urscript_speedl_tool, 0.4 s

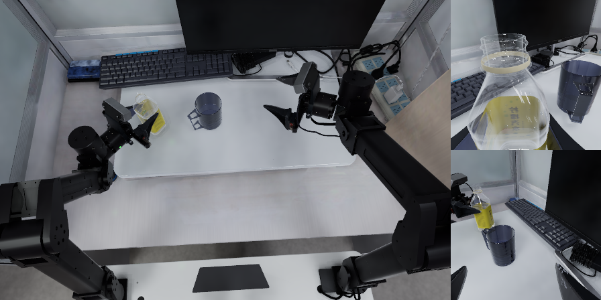R 116 601 403, -89 20 40, 41 2 91, 86. L -224 686 406, 62 8 78, 79 0 -62, 54. Camera 782, -1 92 39, 100 1 0

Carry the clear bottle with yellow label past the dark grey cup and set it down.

speedl(in_tool([-0.001, -0.001, 0.000, 0.00, 0.00, 0.00]), a=5) # right
rq_move(0) # right
speedl(in_tool([-0.010, 0.000, 0.000, 0.00, 0.00, 0.00]), a=5) # left
rq_move(216) # left
